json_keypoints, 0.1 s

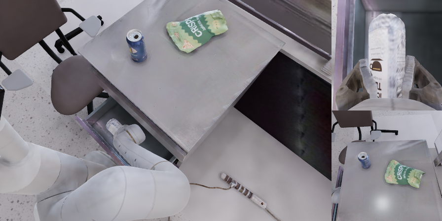R 272 34 -351, 2 49 -87, 100 -2 1, 72. Camera 230 -327 676, 27 24 -93, 67 -74 0
{"arm": {"points": [269.4, -24.5, -246.7, 226.2, 35.0, -352.0, 317.7, 33.0, -350.9]}}

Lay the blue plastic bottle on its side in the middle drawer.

{"arm": {"points": [269.9, -2.9, -296.9, 229.0, 58.3, -400.8, 314.1, 56.3, -400.6]}}
